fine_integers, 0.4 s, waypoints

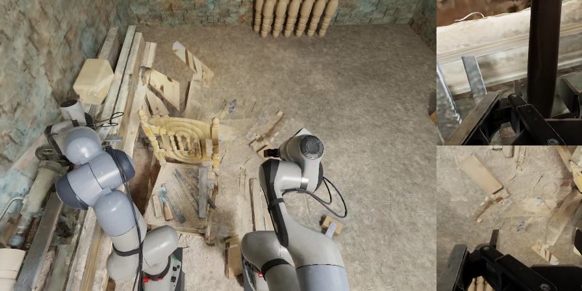R 350 -298 505, 48 -1 -88, 2 100 0, 88. L 505 587 295, -13 3 -99, -97 18 14, 50. Camera -175 -18 1357, 56 -2 -83, -4 -100 0
35018,-29799,50460,239,26401,-52,8800,50476,58663,29473,19517,-23454,-1627,4961

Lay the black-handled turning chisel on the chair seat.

35016,-29796,50462,239,26401,-52,8800,50394,58617,29459,19522,-23407,-1619,967
